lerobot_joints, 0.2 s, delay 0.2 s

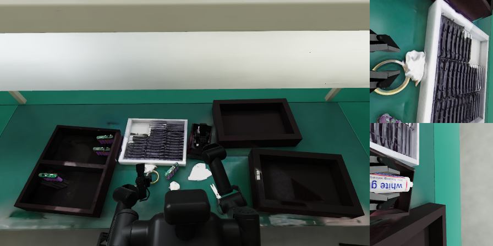R joints -31 -3 19 -86 -29 48 -31, 656 -110 154, 85 -1 -52, -2 -100 -2, 38. L joints 15 24 1 -130 56 63 43, 383 251 62, 64 5 -76, 8 -100 0, 37. Camera -94 1 1337, 57 0 -82, -1 -100 0
{"right_j1.pos": -30.7, "right_j2.pos": -3.1, "right_j3.pos": 18.5, "right_j4.pos": -85.8, "right_j5.pos": -29.1, "right_j6.pos": 47.6, "right_j7.pos": -30.5, "right_grip.pos": 35, "left_j1.pos": 14.7, "left_j2.pos": 23.6, "left_j3.pos": 1.2, "left_j4.pos": -130.2, "left_j5.pos": 55.9, "left_j6.pos": 62.9, "left_j7.pos": 42.7, "left_grip.pos": 34}

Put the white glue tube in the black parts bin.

{"right_j1.pos": -34.2, "right_j2.pos": -6.6, "right_j3.pos": 29.3, "right_j4.pos": -70.3, "right_j5.pos": -38.4, "right_j6.pos": 30.3, "right_j7.pos": -36.9, "right_grip.pos": 15, "left_j1.pos": 14.7, "left_j2.pos": 23.6, "left_j3.pos": 1.2, "left_j4.pos": -130.2, "left_j5.pos": 55.9, "left_j6.pos": 62.9, "left_j7.pos": 42.7, "left_grip.pos": 34}
